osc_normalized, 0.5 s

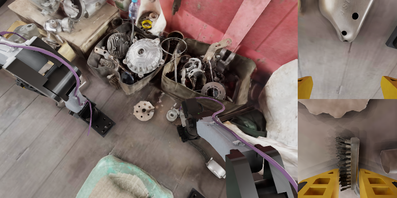R 201 -75 18, -1 -1 -100, 78 -62 0, 17. L -56 503 154, -11 -5 -99, 30 -95 1, 76. Camera -9 -28 772, 30 24 -92, 62 -78 0

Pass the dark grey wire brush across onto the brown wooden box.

[-0.008, 0.094, 0.070, 0.000, 0.000, 0.000, 1.00, 0.314, -0.077, 0.117, 0.038, -0.197, -0.076, -0.63]
